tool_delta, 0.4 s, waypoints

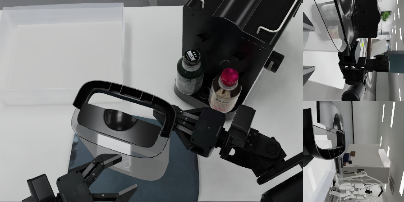R -9 643 275, -90 -1 43, 43 0 90, 0. L -79 662 159, 87 17 47, 47 1 -88, 59. Camera 843, -4 90 42, 100 4 0

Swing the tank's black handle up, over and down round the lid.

R534501495487499500500 L500500500500500500499
